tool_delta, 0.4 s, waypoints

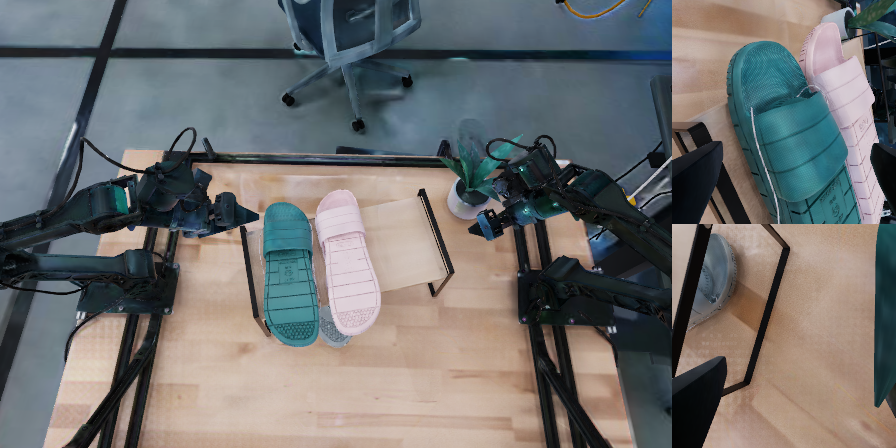R 319 867 404, -47 87 12, 80 37 48, 78. L -184 786 375, 77 61 18, 64 -75 -16, 79. Camera 1031, 0 91 42, 100 0 0

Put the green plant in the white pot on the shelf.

R493560497506513472501 L552513516491502529501
